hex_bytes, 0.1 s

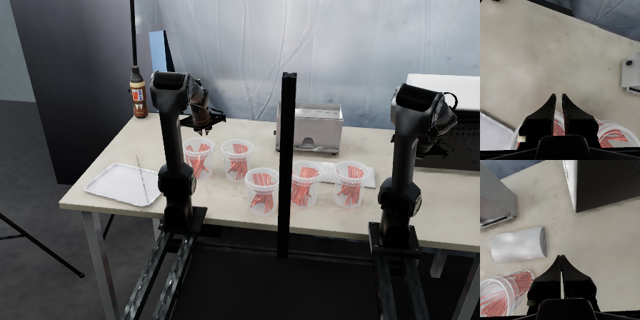R 535 698 1171, -4 87 50, 94 20 -28, 0. L -129 706 1366, 1 84 54, 99 -8 11, 12. Camera 836, 0 52 86, 100 0 0

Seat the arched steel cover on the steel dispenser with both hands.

80E7EB83182D7FD7ECFFF80589B81A7CE7FC823E13
